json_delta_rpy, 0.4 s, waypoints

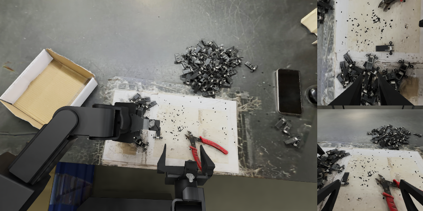R 439 -226 82, 93 0 -37, 0 -100 -1, 99. L 514 -99 76, 19 -41 -89, -97 5 -23, 25. Camera 408 -160 600, 29 1 -96, 3 -100 -1

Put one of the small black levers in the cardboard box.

{"right": {"position": {"x": 0.0, "y": 0.0, "z": 0.1}}, "left": {"position": {"x": 1.5, "y": -17.8, "z": -19.6}, "rotation": {"roll": 3.1, "pitch": 1.7, "yaw": -4.1}, "grip": 0.26}}
